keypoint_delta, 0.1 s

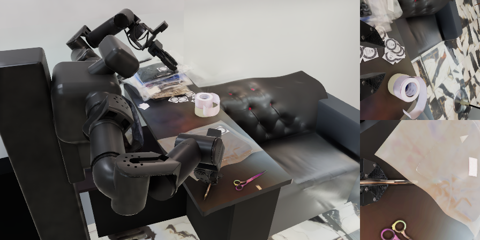R 119 823 848, 18 86 48, 94 0 -34, 7. L -24 633 1479, 71 71 -3, -4 0 -100, 45. Camera 844, 0 54 84, 100 0 0

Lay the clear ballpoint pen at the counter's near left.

R491481480506501497494501501 L500500500500500495500500504
